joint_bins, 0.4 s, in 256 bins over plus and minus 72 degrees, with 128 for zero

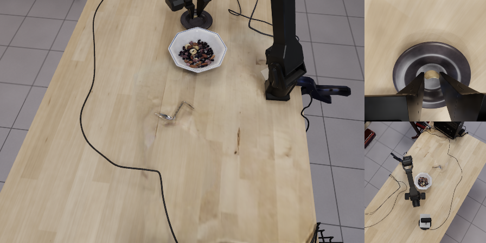R joints -48 119 88 -62 0 11, 255 -277 29, -3 4 -100, -85 -52 0, 19. Camera 247 418 597, 3 -45 -89, -100 -7 0

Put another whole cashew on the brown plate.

129 124 135 117 128 121 99
